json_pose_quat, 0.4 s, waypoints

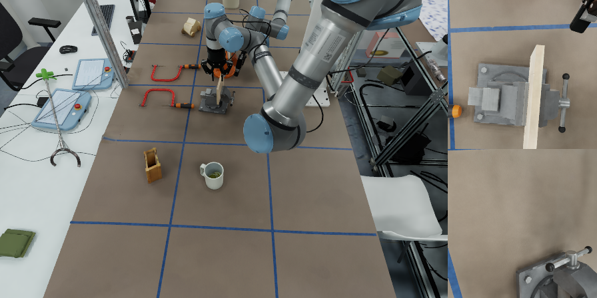R 358 26 121, 31 56 -77, 10 78 62, 0. L 446 180 219, -2 -1 -100, -100 5 2, 39. Camera 378 1110 998, 3 -57 -82, -100 -4 0
{"right": {"position": [0.358, 0.026, 0.121], "rotation": [0.132, 0.100, 0.935, 0.315], "gripper": 0.000}, "left": {"position": [0.446, 0.180, 0.219], "rotation": [0.011, 0.690, -0.724, -0.001], "gripper": 0.039}}

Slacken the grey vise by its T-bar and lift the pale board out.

{"right": {"position": [0.358, 0.047, 0.095]}, "left": {"position": [0.441, 0.176, 0.202], "rotation": [-0.001, 0.662, -0.750, -0.001], "gripper": 0.038}}
